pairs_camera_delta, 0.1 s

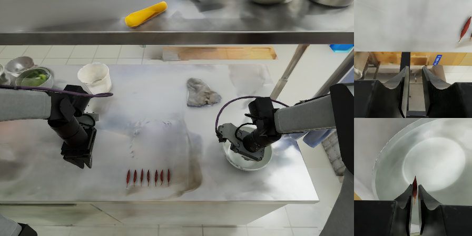R 245 136 695, -22 45 86, 32 -80 50, 8. L -285 142 617, 1 59 81, 100 -2 0, 20. Camera 700, -1 -58 -82

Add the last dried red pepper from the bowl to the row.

R: position x=+0 y=-5 z=-5 rotation rx=+1.5 ry=+0.3 rz=+0.9 grip=-3 | L: rotation rx=+0.1 ry=+0.0 rz=+0.0 grip=+1
